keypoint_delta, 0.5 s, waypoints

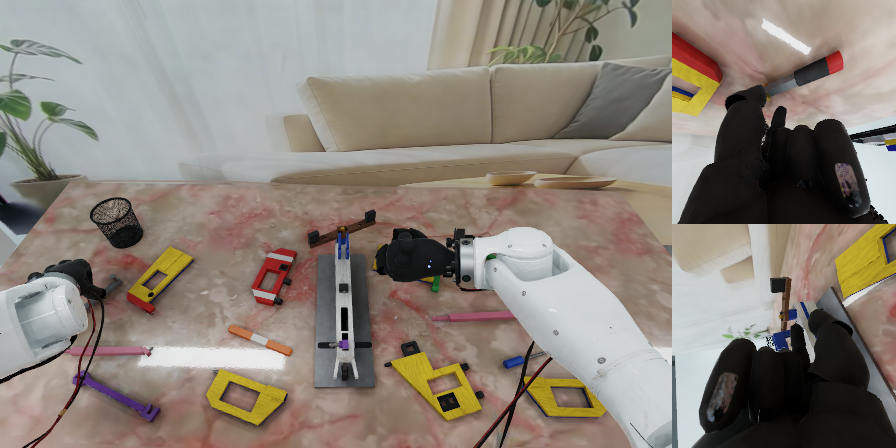R 116 557 447, -18 82 54, 96 27 -9, 15, tips 5 -143 185, 13 -157 180, -26 -133 97, -14 -131 88, 7 -125 77. L -501 657 419, 14 97 21, -83 0 56, 28, tips -44 131 193, -35 154 185, -41 124 94, -31 126 85, -12 122 85. Camera 689, 1 73 68, 100 -1 0

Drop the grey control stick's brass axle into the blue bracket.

R500500500495498501504501500t500500500i500501500 L501521501513499489486499508t507506497i504492496r500500500
